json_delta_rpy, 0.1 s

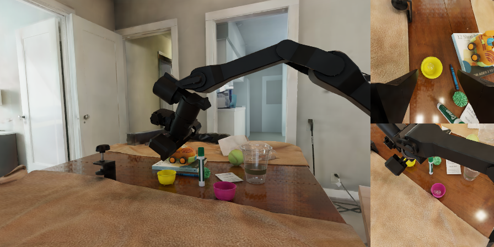R 587 80 105, 58 -19 -80, 7 -96 28, 65. Camera 189 541 239, 59 -80 -8, -80 -59 -3

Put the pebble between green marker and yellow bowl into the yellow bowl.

{"done": true}
